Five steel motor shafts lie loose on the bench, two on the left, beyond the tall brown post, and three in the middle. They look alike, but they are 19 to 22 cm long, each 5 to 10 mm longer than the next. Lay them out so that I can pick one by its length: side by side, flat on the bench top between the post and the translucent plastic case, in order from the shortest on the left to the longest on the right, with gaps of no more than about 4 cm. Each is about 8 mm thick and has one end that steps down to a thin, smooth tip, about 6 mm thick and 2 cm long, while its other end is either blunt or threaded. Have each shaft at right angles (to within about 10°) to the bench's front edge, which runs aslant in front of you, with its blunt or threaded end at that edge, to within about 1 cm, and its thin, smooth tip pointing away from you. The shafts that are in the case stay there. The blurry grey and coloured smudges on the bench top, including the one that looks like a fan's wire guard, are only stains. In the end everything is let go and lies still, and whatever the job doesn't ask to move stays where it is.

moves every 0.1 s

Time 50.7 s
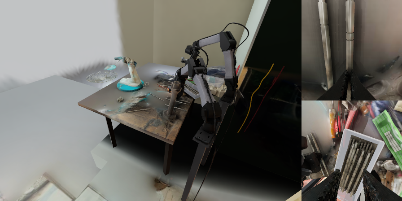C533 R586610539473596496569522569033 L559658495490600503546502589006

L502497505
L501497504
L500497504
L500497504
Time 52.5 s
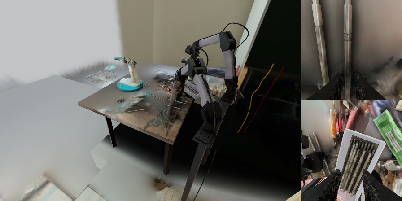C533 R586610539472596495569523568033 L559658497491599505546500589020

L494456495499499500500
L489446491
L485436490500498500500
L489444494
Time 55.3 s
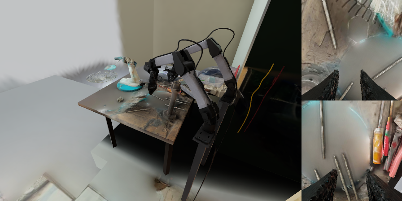C533 R544625519475597504569515571042 L495626470483598507496492600033

R467507496508504502500 L468488480498493506500
R464505499508505503500 L469495478496493505500
R457506499508505504500 L463497477496491505500
R465505498507504504500 L469499480496493504500
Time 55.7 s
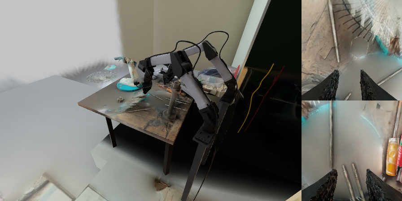C533 R535628517474596507569514571042 L486623466478597508489490599033

R467509496507504503500 L472508477495493502500
R466511497507504503500 L475514476495493501500
R458513497508504504500 L471516477495492501500
R468509498507504504500 L478512481496494501500
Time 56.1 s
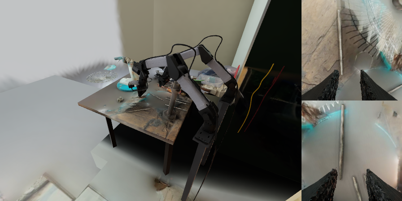C533 R523633513471595509568514572042 L475627460476597505480490598033

R471513497506504503500 L486517485497496499500
R470516499507504504500 L496523488497499496500
R464520500508504505500 L499531491498500495500
R476531497508504501500 L502532494498501495500
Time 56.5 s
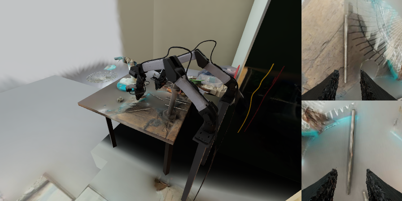C533 R515640511469595512568513572042 L472632456478598503477492597033

R486535496508505499500 L502527496499501496500
R494532499508506498500 L503522498
R494520503508506500500 L504519499
R496515505507505500500 L504516499
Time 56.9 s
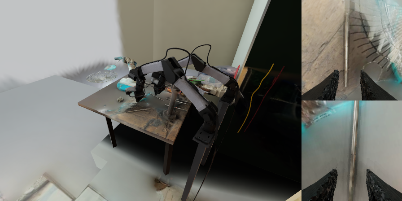C533 R515651508474596514570509571042 L472636456480598503477492597033

R497513505507505500500 L504513498
R498514504507504500500 L504511498
R500515502506504500500 L504511498
R500514501506504499500 L504511497
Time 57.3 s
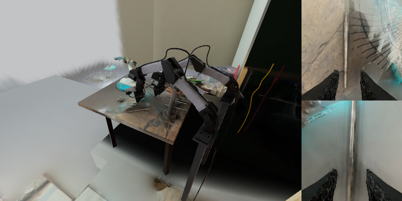C533 R515654509474595516570507571042 L472637456480598503477492597033

R502514501505504499500 L504511497
R502515501505503499500 L504511497
R501515502505503499500 L505511497
R501515502505503499500 L505511497
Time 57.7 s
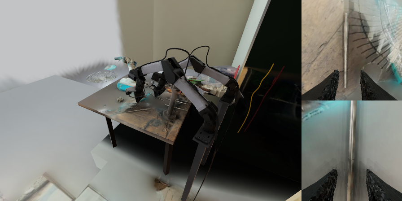C533 R515657509475595517571506570042 L471637456480598503477492597033

R502514502505503499500 L505511497
R501510502505503499500 L505510497
R500508502504503500500 L505510497
R502508501504503499500 L505510497
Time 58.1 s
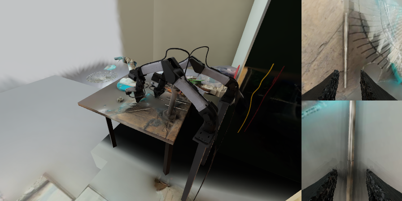C533 R515658509475595517571506570042 L471637456480598503477492597033

R501508501504503499500 L505511497
R502508501504503499500 L505510497
R502508501504503499500 L505511497
R502508501504503499500 L505510497
R502508501504503499500 L505510497
R502508501504503499500 L505510497
R502508501503502499500 L505510497
R503508500 L505510497
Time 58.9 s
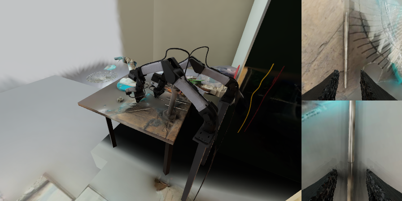C533 R514658509474594521572504569042 L472637456480598503477492597033

R504507500 L504509497
R504507500 L503507499
R505507499 L502505500
R505507499 L502504500
R505507499 L502504499
R505507499 L502504499
R505507499 L502504499
R505507499 L502503500
R505507499 L502504499
R505507499 L501503499
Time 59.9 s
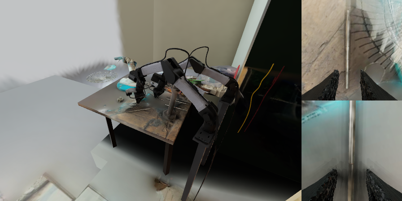C533 R514658509474594522572504569042 L472638456481598503477493597033

R505507499 L502504499
R505507499 L502503500
R505509499499501498482 L502503499
R505511499499500498482 L502503499
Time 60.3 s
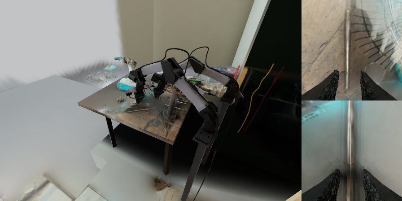C533 R514658510475594523573503569029 L472638456481598503478493597033

R504510498498500498467 L502503500
R504510497498500499476 L502503499
R504510496497499499492 L501503499
R504510495497499499494 L502503499
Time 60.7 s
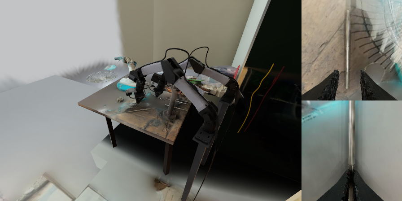C533 R514658511475594525573502568007 L472638456481598502478493597033

R504510495497499499494 L502503499
R504510495497499499494 L502503499
R504492495497499499494 L502503500
R504475495497499499494 L502503499
R504461495496499498494 L501503500
R503447495497499499494 L501503500
R502428495496501500494 L501503500
R500429496496501502494 L501502500
R494414498497502506494
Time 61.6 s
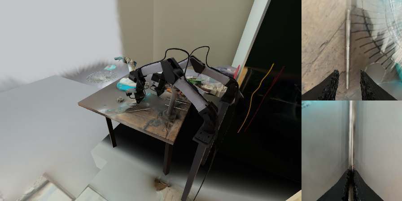C533 R519655509483596522574498567007 L472639455481598502478493597033

R488419500498502508494
R484424502499501510494
R487425501499509511494
R494425498499517510494
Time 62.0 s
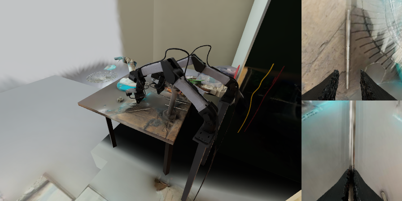C533 R519649509484596521577499563007 L472639455481598502478493597033

R493429499499515510494
R495428498501518511494
R499429497502522511494
R504436495502526511494
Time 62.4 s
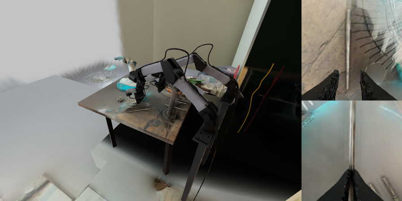C533 R520644507485596522588503548007 L472639455481598502478494597033

R509446494501528509494
R510459496501529508494
R508467498501530508494
R506471500501531507494
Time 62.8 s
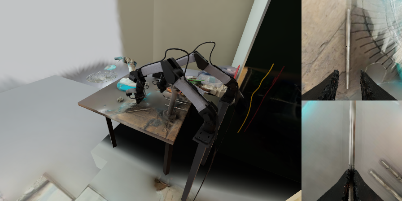C533 R525644504490597524597504522007 L473639455481598502478494597033

R502472501502531508494
R499476502502531507494
R499484501501531505494
R502497500503529502494
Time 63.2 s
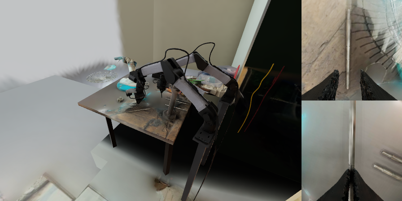C533 R524644504492596527599510493007 L473639455481598502478494597033

R509509499504525499494
R513508498504519496494
R510504499504511496494
R507498501505506498494
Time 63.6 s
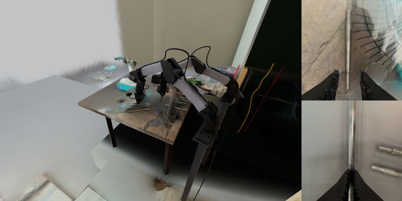C533 R528654502501596529597506476007 L473639455481598502478494597033

R503494503505503499494
R502493503505501499494
R500494503505500499494
R500495502505500499494
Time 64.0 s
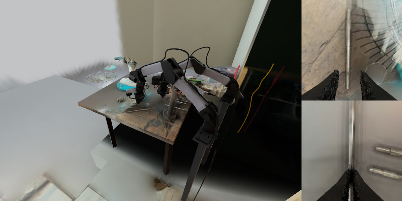C533 R529656502503595531596505474007 L473639455481598502478494597033

R500496502504500499494
R500496502503499500494
R499496503503499501494
R498495503
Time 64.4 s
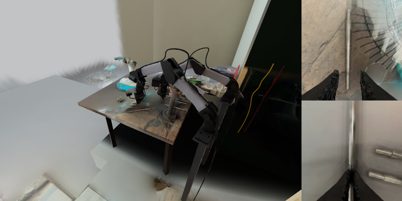C533 R530658502504594534597505475007 L473639455481598502478494597033

R498493501
R498492500
R498492500
R498492500
R498492500
R498492500
R498492500
R498492500
R498492501
R498492500
R498492500
R498492500
R498492500
R498494500
R498496500
R498496501500500501515
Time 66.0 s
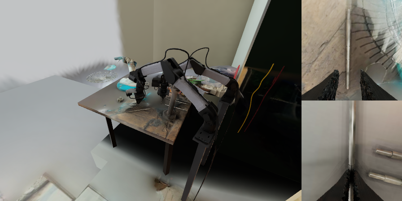C533 R529658502504594534597505475008 L473639455481598502478494597033

R499496500499500500515
R499493500499500500512
R503491499
R504481499
R504471499
R505460502492499500500
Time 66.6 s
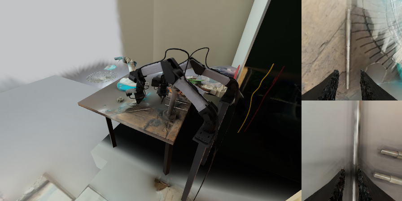C533 R528658503502594535597507475021 L473639455481598502478494597033

R506449505486499501500
R504439507481498504500
R502428511479498506500
R495428508485497508513
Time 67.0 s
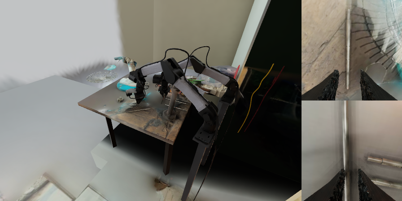C533 R532655506504598520596502472024 L473639455481598502478494597033

R491435501490474504513
R493446494495451498507
R493454490497433494500
R492456493498424493500
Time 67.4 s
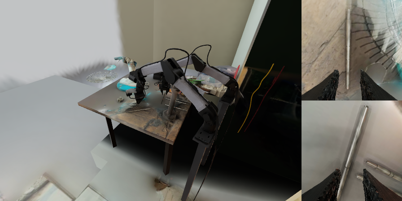C533 R532651507503599515599496511033 L473639455481598502478494597033

R492456495499420493500
R491456496499418493500
R491456497499417493500
R491456497499417493500
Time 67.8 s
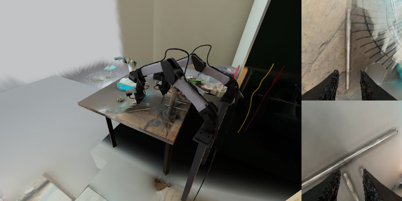C533 R533651507504599514564487576033 L473639455481598502478494597033

R490456497499417494500
R490457497499416494500
R490457497500416494500
R490457497500416494500
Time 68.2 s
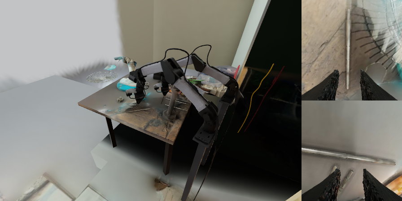C533 R532651507505599514491486599033 L473639455481598502478494597033

R490457497500416494500
R490457497500416494500
R490457497500416494500
R490457497500416494500
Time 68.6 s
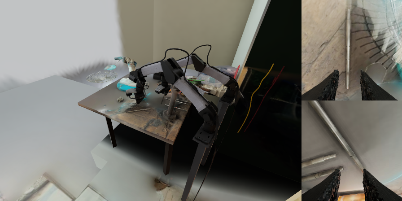C533 R532651507505599515424494564033 L473639455481598502478494597033

R488462502494438503500
R486467506487459510500
R486476508481477515500
R487483513479487517500
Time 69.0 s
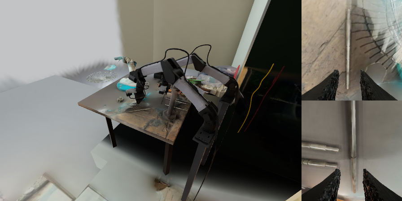C533 R531651509499600504405498530033 L473639455481598502478494597033

R489492508484492513500
R492499497489493508500
R494505489492494504500
R495506485493494503500
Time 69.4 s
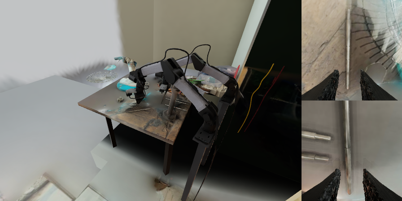C533 R531654513493600497404494529033 L473639455481598502478494597033

R497505487495495502500
R496502489496496502500
R494499491497497502500
R495499491497497502500
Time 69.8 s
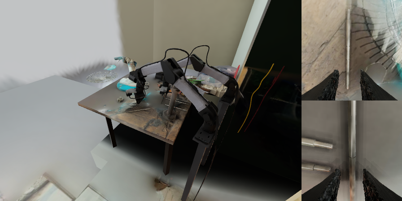C533 R532658511495600496404496528033 L473639455481598502478494597033

R496497492498497502500
R495497493498497502500
R495500493498497502500
R496501493497497502500
R497501492497497501500
R496501492497497501500
R496501492497497502500
R496501493498497502500
R497501492497497501500
R497501492497497501500
R496501492497497502500
R496501493497497502500
R496501492497497501500
R496501492497497502500
R496501492497497502500
R496501492497497502500
R496501492497497501500
R497503492497497501491
R496505492497497502491
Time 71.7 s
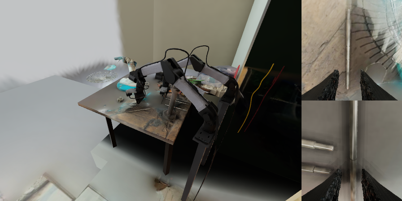C533 R532658511495600496404496528030 L473639455481598502478494597033

R496504493498497502470
R496504493498497502475
R496504493497497502492
R496504493497497502494
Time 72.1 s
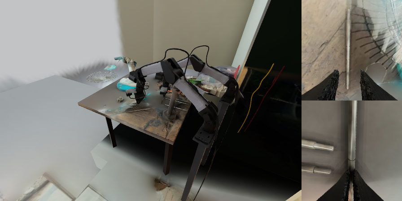C533 R532658511495600496404496528007 L473639455481598502478494597033

R496504493497497502494
R496504493497497502494
R496489493498497502494
R496474493498498502494
R496469493498498502494
R495455494498498502494
R495441493498498502494
R497427491498499502494
R498416491498501503494
R499422493499501504494
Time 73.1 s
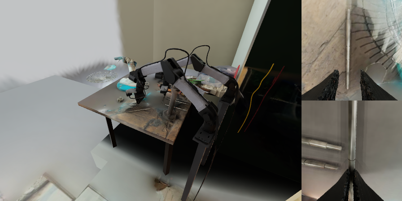C533 R533653509499600494404500527007 L473639455481598502478494597033

R496429495499501506494
R494436497500501506494
R500441492499509505494
R506441487499517504494
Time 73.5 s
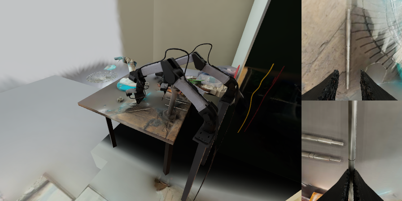C533 R534648508499600494405501531007 L473639455481598502478494597033

R510439483499523504494
R506438483501526506494
R502443485502528508494
R502449486502529509494
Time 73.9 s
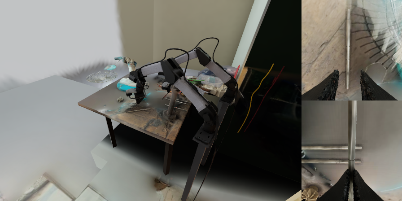C533 R540643502501600493413504549007 L473639455481598502478494597033

R503455487502530508494
R502457488502530509494
R501457488502530509494
R501458488502530509494
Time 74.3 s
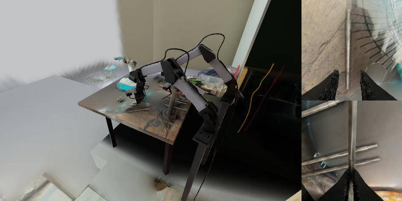C533 R547642495501600493432506573007 L473639455481598502478494597033

R500459488502531509494
R500462488502531509494
R501464488502531509494
R501466488502530509494
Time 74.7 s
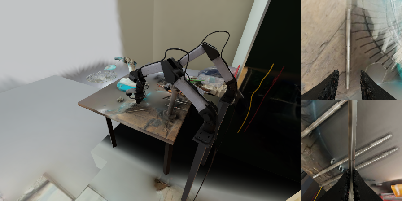C533 R552642490501600493455506589007 L473639455481598502478494597033

R500468488502530509494
R499469489502530509494
R498471489502531509494
R498473490501531509494
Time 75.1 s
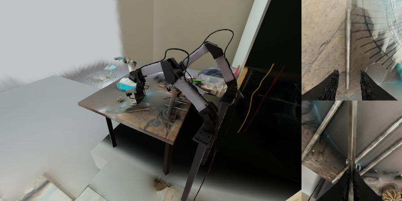C533 R558643484501600493481507598007 L473639455481598502478494597033

R497476490501531509494
R496478490501531509494
R495480491501530508494
R493482492501530509494
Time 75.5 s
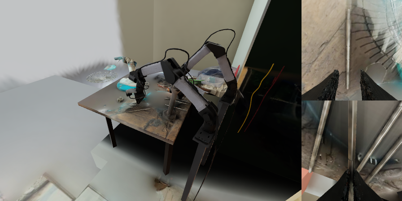C533 R563647479501600493509507599007 L473639455481598502478494597033

R491485494501530509494 L501515501498499503509
R490486496502530509494 L502529502495498506508
R485481499502523509494 L500527500495498506500
R483483502504519509494 L499528502498498504500
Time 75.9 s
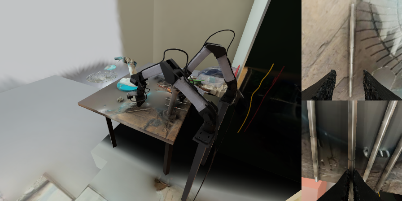C533 R566651476501600493531506595007 L474645454480598499478496597041

R484486504505516509494 L496525502501499502500
R487490505506514507494 L495525500502499501500
R489489505505511506494 L496519499
R487491506505507506494 L498518499502499499500
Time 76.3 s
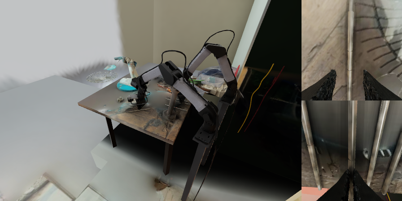C533 R565652476498600497543504590007 L474652455479598499478496597041

R489495506505504505494 L498515499
R491498506505502504494 L498514499503500498500
R493499505505501503494 L499515498502500498500
R493496505504501503494 L499513498
